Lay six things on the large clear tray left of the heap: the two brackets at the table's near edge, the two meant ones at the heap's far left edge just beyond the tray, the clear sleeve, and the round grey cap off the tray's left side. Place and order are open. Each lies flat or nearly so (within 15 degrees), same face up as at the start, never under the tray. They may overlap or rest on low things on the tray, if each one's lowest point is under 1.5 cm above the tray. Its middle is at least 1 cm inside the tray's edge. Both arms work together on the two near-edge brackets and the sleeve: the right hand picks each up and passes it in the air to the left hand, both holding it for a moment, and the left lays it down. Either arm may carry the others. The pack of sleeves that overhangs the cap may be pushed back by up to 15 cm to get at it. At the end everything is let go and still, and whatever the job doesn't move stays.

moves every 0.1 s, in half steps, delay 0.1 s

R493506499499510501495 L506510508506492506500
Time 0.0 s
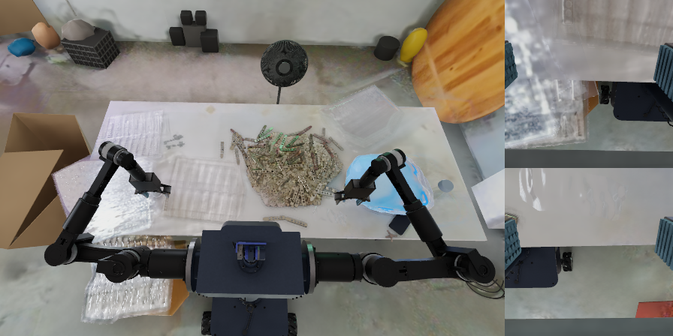C562 R613795359500600498600500498086 L396792366502600502600498502085

R486512497497520500495 L514518517510482510500
R473524493494536500489 L524534533518468518500
R463532492492550503492 L531548545524458527500
R459536490492554503486 L535552547527458530494
R456536490490556501492 L537552548527456530494
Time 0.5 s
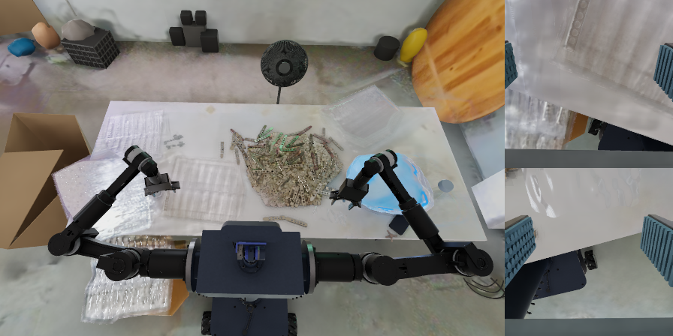C562 R605801359497600495591500460069 L401802376479596518592513538084

R456538490490556501486 L538552547527456530493
R456538490493556501492 L541554547525458531500
R456538490493554501487 L537554545524458530500
R456538490492554503493 L534554542525456528500
R458538489492556503486 L524554535527454530500
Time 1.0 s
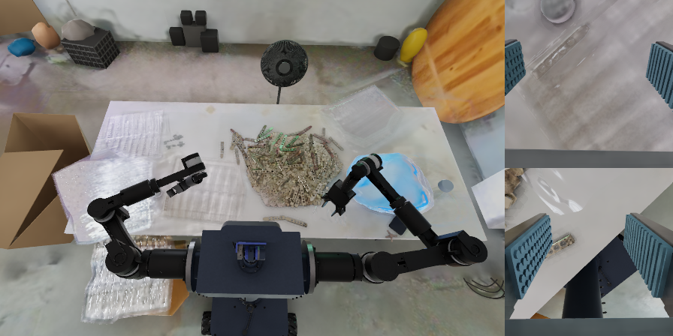C562 R593811356491599491557497418045 L409817390444580523559519578078

R458538489490556501492 L517554531525454531500
R458536492490556501495 L499556521524454530500
R458536492492556503500 L483556511525454528500
R458538492492556503500 L462552501523458525500
R458538492492556503500 L446548497520464523500
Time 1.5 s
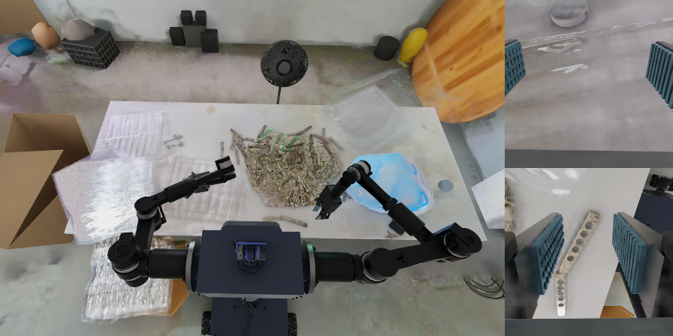C562 R581821354483598490505491401035 L406831395418556509515507599078

R462544490493546501500 L428538499513476516500
R467548490494538500500 L422530499507486510500
R480542492497520500500 L414524499504492504500
R492534494 L412518500
R497518497 L432512500
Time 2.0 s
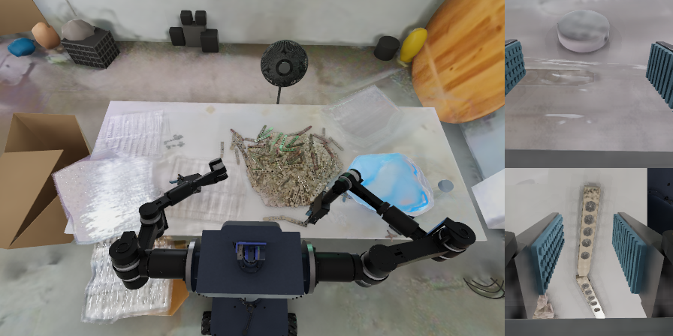C562 R573832352480598492478488403035 L384839395412548502502500600078

R501506499 L453508499
L479504499
L496500499
hold
hold
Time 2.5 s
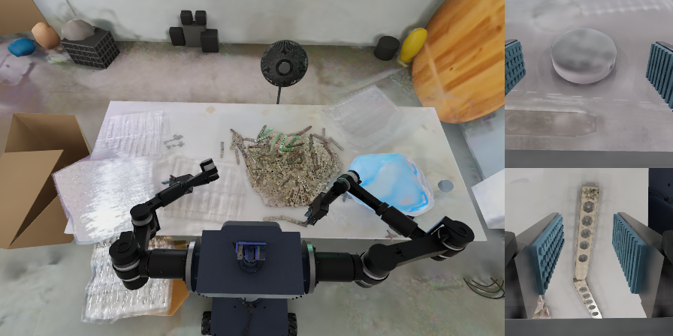C562 R573833352480598492478488403035 L378841395412548501501500600078

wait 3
R499510499 L507504499
R497518497501498499500 L516508496
R493538493504492499500 L494516497
R490556493507488499500 L467522499
R493546493504492499500 L462514499500500500495
R494532494 L466506500500500500495
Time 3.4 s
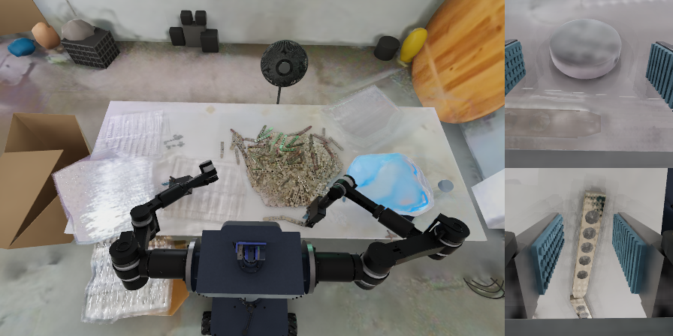C562 R572843351481598494483491402035 L375844394413548501502500600076

R496522496500498500495 L472504500500500500495
R497518497500500500495 L473504499500500500495
R499510499500500500495 L486502500500500500495
R500502500500500500495 L497500500500500500495
R500500500500500500495 L500500500500500500495
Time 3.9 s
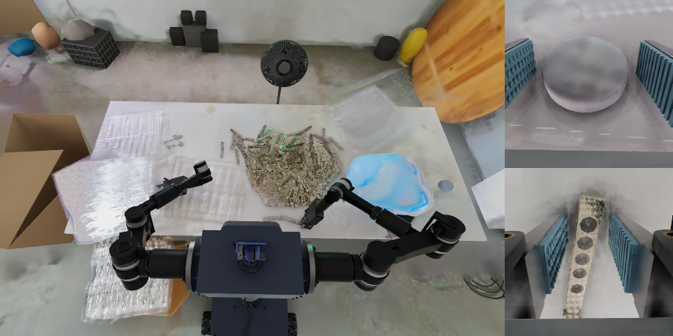C562 R571846350481598494484491402028 L370845394412548501501500600066

R500500500500500500495 L500500500500500500495
R500500500500500500495 L500500500500500500495
R500500500500500500495 L500500500500500500495
R500500500500500500495 L500500500500500500495
R500500500500500500495 L500500500500500500495
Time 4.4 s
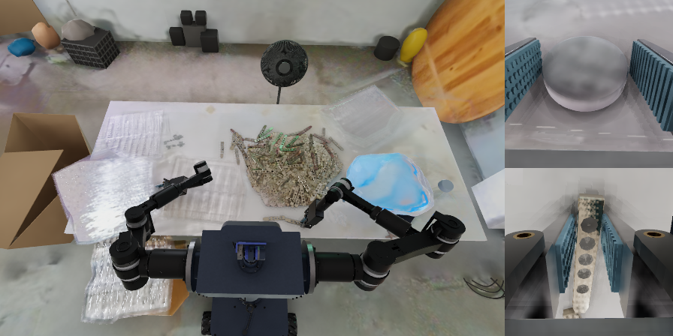C562 R571846350481598494484491402018 L370845394412548501501500600055

R500500500500500500495 L500500500500500500495
R500500500500500500495 L500500500500500500495
R500500500500500500495 L500500500500500500495
R500500500500500500495 L500500500500500500507
R500500500500500500507 L500490500
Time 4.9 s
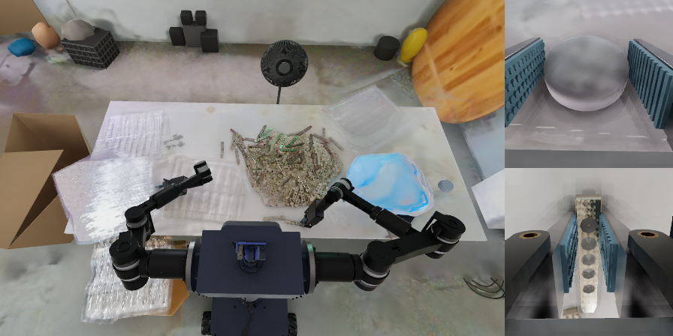C562 R571846350481598494484491402015 L370845394412548501501500600054

L503480500
L541478510500506500500
L576476520500512500500
L605482528500518500500
L617488532500522500500
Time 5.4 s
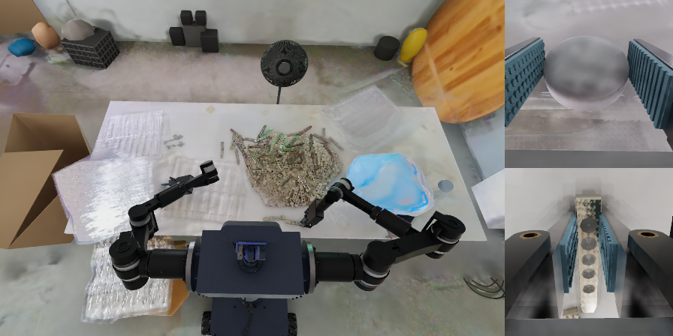C562 R571846350481598494484491402015 L384840398413548508510500600054

L600504527500520500500
L576518520500514500500
L540520508501506499500
L513518501
L500510500
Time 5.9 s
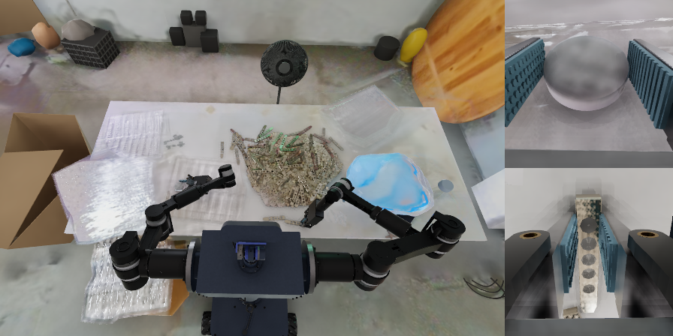C562 R571846350481598494484491402015 L400843402414549518520500598054

hold
hold
hold
R497486500 L500500500500500500522
R496472499 L500500500500500500522
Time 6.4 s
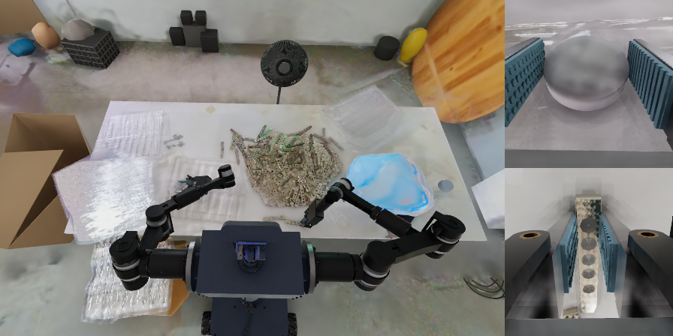C562 R571846350482598494484491402015 L400843402414549518520500598059

R486450503 L500500500500500500517
R476434507500498500500 L500500500500500500505
R446448523501490501500 L510488499
R418468537501484501500 L521476496
R401480542500480500500 L544458490500500497500
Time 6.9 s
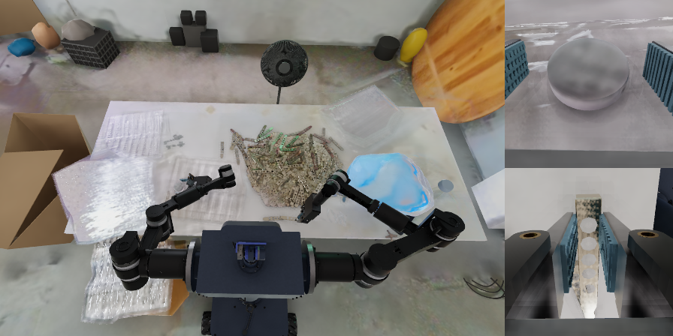C562 R560833355481598493490491401015 L402841402414548518520500598074

R394484544500478500500 L564444484499500493500
R394486544500480500500 L589456473497496477495
R395486542500480500500 L606474462497492463495
R421490531500484500500 L613478458497492458495
R448494518500490500500 L615480456497492455495
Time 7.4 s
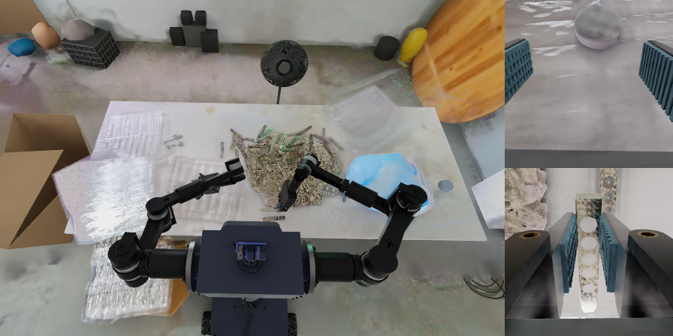C562 R534830366483598490508491401015 L427831393428569512514497599069

R476498507 L615480456497492452495
R494498500 L616480455496492453495
L616478458497492455495
L616480455497492455495
L615480456496494453495
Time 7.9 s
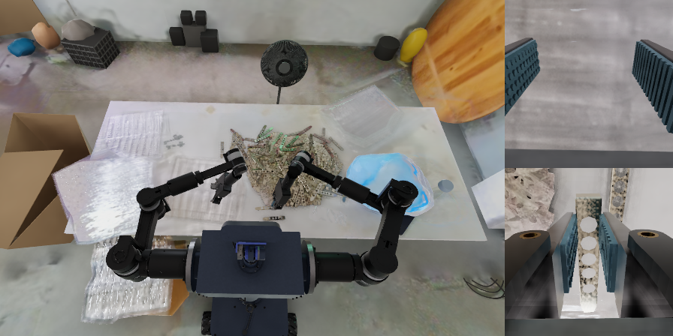C562 R531830367483598490509491401015 L459826381464593506504496600059

L615480456496492453495
L615478456497490455495
L616480455497492455495
L613484460497494458495
L610486466497494463495
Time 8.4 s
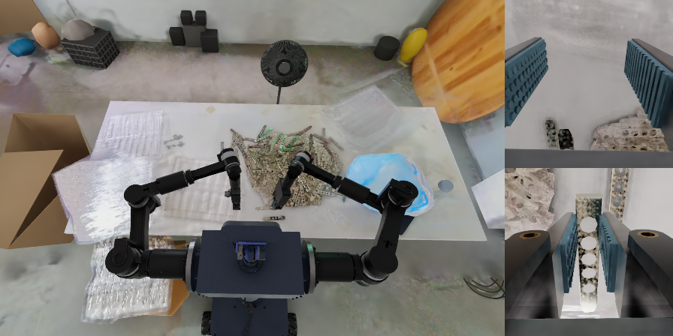C562 R531830367483598490509491401015 L491821369507600501495499600051

L600496479499496479495
L593504489500498492495
L569506493500500497495
L545506494500502500495
L523502500500500500495
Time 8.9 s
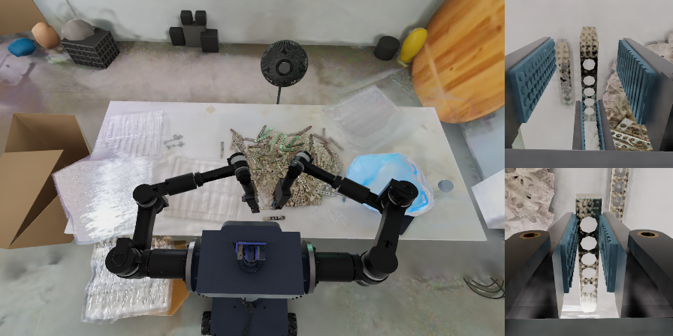C562 R531830367483598490509491401015 L512821366517599501492500600042

L506500500500500500495
hold
hold
hold
L500508500
L501514501
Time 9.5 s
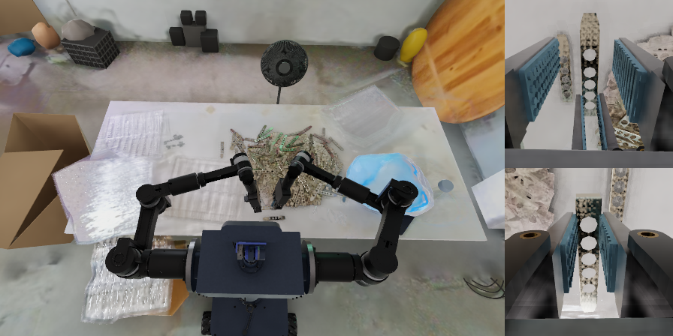C562 R531830367483598490509491401015 L513822365517599501492500600036

L503526503500498500495
L504538504500496500495
L504534501500498500495
L504526499500500500495
L503512500500500500495
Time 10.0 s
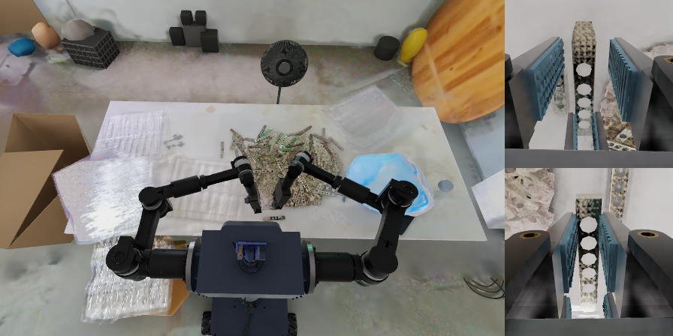C562 R531830367483598490509491401015 L514830366517599502491500600029

L500502500500500500495
L500500500500500500495
L500500500500500500495
L500500500500500500495
L500500500500500500495
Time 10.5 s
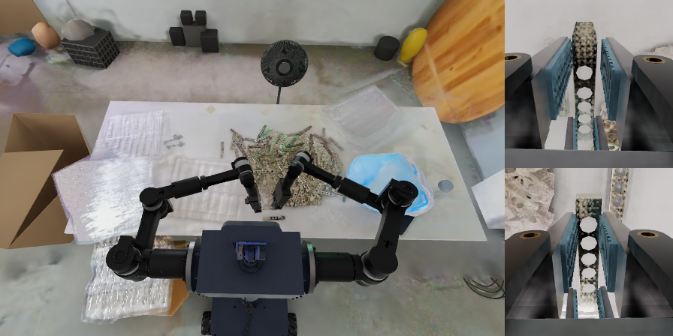C562 R531830367483598490509491401015 L514830366517599502491500600019

L500500500500500500495
L500500500500500500495
L500500500500500500495
L500500500500500500495
R500500500500500500521 L500500500500500500495
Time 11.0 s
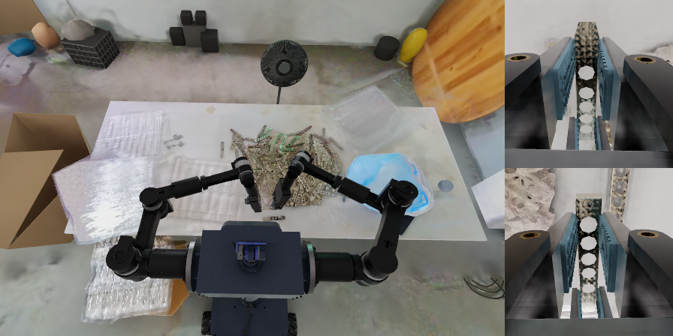C562 R531830367483598490509491401015 L514830366517599501491500600014

R500500500500500500520 L500500500500500500507
R500500500500500500515
hold
R510494501 L482500499
R520488503 L463500497
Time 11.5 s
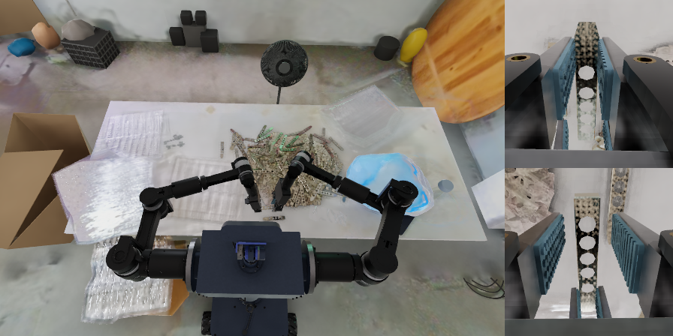C562 R532829367483598490510491401033 L513830366517598502491500600014

R538482493504500501500 L435502517500502500500
R554480480507500501500 L412504537500506500500
R545506469511498500500 L405506558500508500500
R528530458516498501500 L408506572500508500500
R511532472508498500500 L410506574500508500500
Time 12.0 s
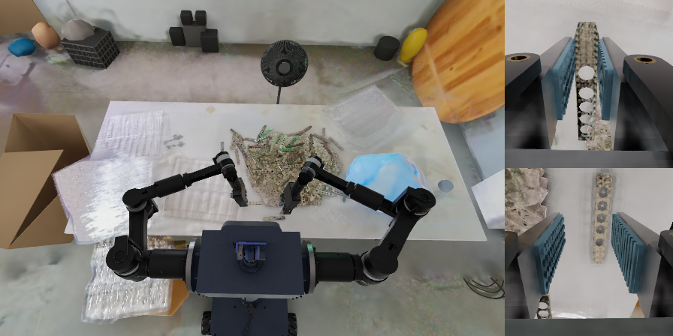C562 R542829360482598498512500401033 L492831377517599501498499600014

R501530493 L411508572499508499500
R496516499 L410508574499508499500
L410506571500508500500
L411506569500508500500
L412508571500508500500
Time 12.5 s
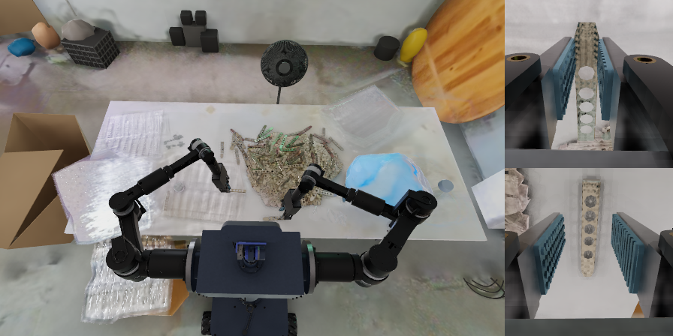C562 R542833359483599498512500401033 L467833397518598499509499600014

L436524552
L460538531500502500500
L482548513
L494554503
L501540499
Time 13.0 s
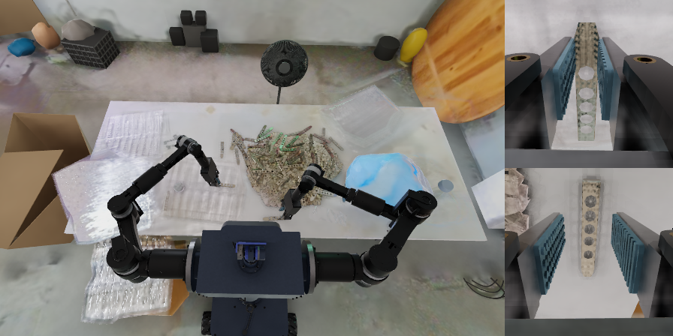C562 R542833359483599498512500401033 L457843405518598498511500599014

L501522499
L500510500
hold
hold
hold
R503512500500502500500 L500500500500500500521
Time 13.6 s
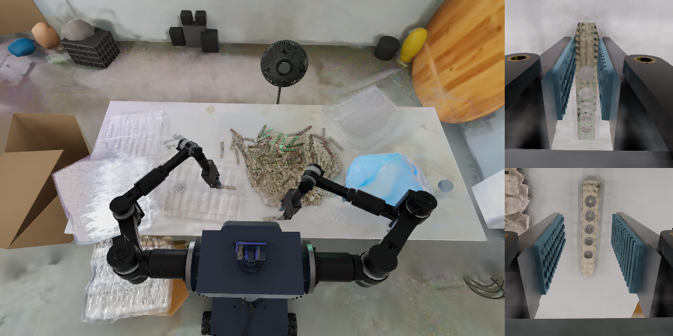C562 R542833359483599498512500401033 L457846405518598498511500599014

R506524497500506500500 L500500500500500500521
R503544494499506501500 L500500500500500500515
R500560494499506501500
R499548496 L500488500
R497530497 L499476499
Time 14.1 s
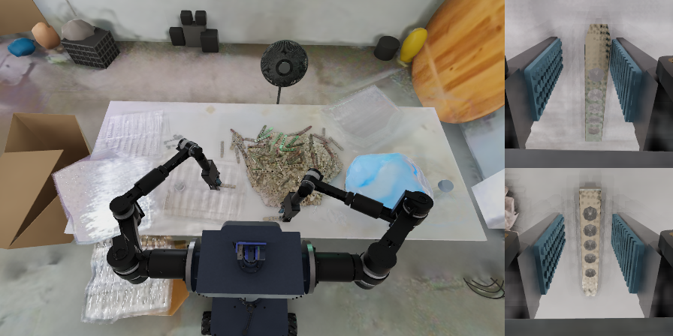C562 R543843359482598499507500400033 L457846404517598498511500599033

R496520499500500500495 L499454499
R499516499500500500495 L499436501
R500508500500500500495 L497448503
R500502500500500500495 L499466501
R500500500500498500495 L500482500
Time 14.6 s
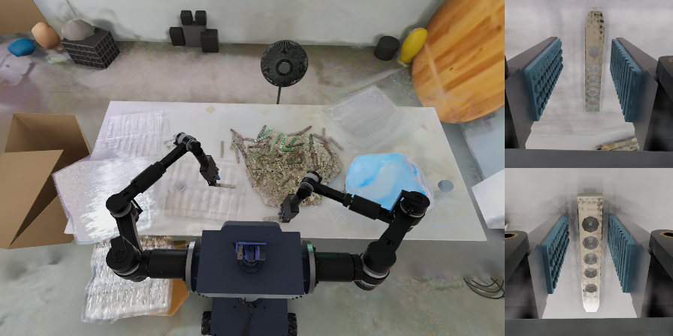C562 R542846359482598499507500400027 L457834405517598498511500599033

R500500500500498500495 L500494500
R500500500500500500495
R500500500500500500495
R500500500500500500495
R500500500500500500495
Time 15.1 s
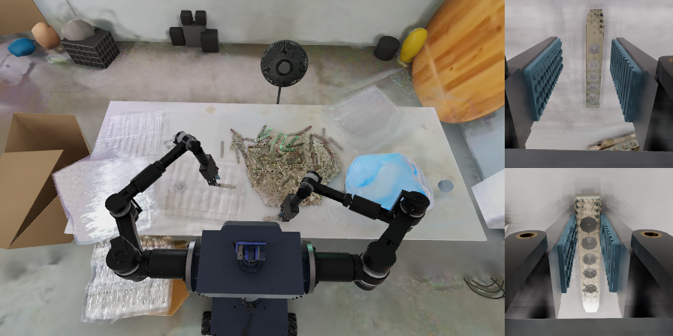C562 R542846359482598499507500400017 L457833405517598498511500599033

R500500500500500500495
R500500500500500500495
R500500500500500500495
R499488499500500500495 L516496484
R496476499500500500507 L531490472500496500500
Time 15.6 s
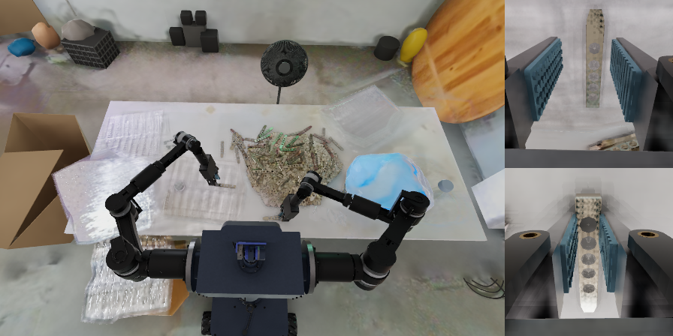C562 R542846359482598499507500400015 L458833403517598498511500599033

R489454503 L558482448500492500500
R484434507 L579474426500492500500
R469438525 L586470419500492500500
R453448544 L588470418500490500500
R460466540 L589472419501492501500
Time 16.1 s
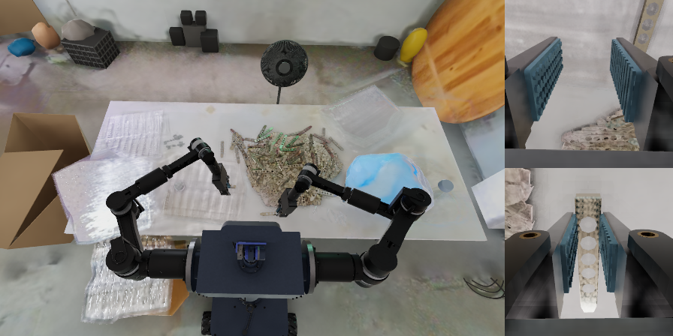C562 R535832364482598499507500400015 L478826385518598499500501600033

R472480528501498499500 L589472419501492501500
R486492514 L590476426500494500500
R494498503 L590480435500494500500
L589492459
L589504482
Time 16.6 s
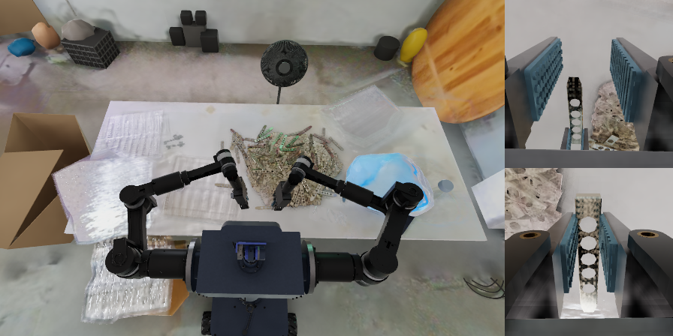C562 R531829368483598499507501400015 L502820367517599501493501600033

L568506491
L545504494
L523502497
L507502499
hold
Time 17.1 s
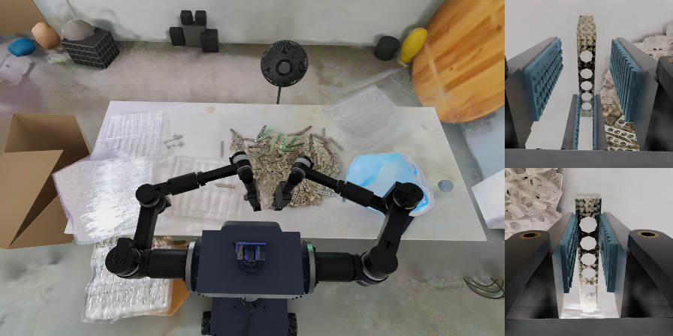C562 R532829368483598499507501400015 L513821367517598501493500600033

hold
hold
L501506499
L503514500
L506530500500500500495
L508540497500500500495
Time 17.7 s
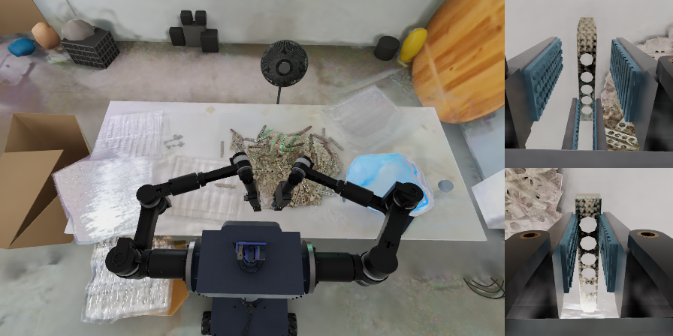C562 R532829368483598499507501400015 L513824367517599501493500600032

L507534499500500500495
L506526500500500500495
L503514500500500500495
L501504499500502500495
L500500500500502500495
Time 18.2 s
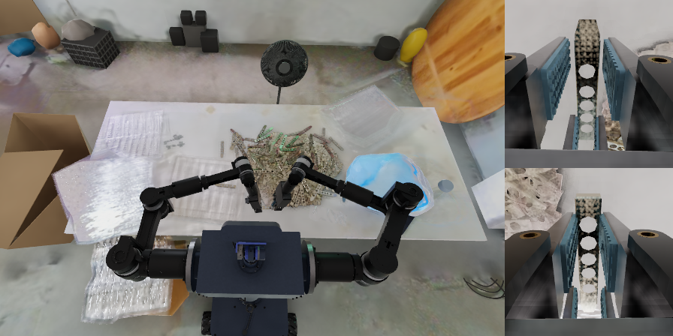C562 R532829368483598499507501400015 L514830367517599501493500600022

L500500500500500500495
L500500500500500500495
L500500500501500499495
L500500500500500500495
L500500500500500500495
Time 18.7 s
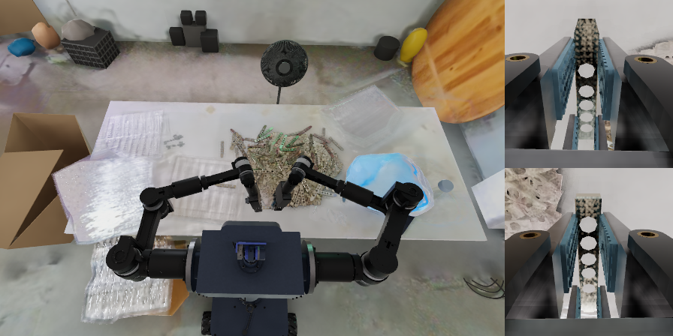C562 R532829368483599499507501400015 L515830367517598501493500600015

L500500500500500500495
L500500500500500500495
L501500499500500500507
hold
R500500500500500500520
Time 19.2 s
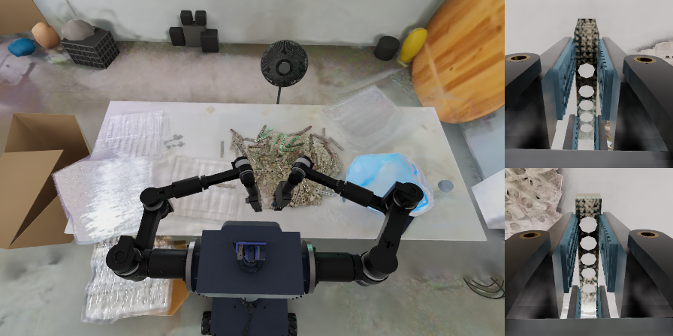C562 R532829368483599499507501400015 L515830367517598501493500600014

R500498500500500500520
R500498500500500500515
hold
R514492500 L479500499
R530484501 L458500497
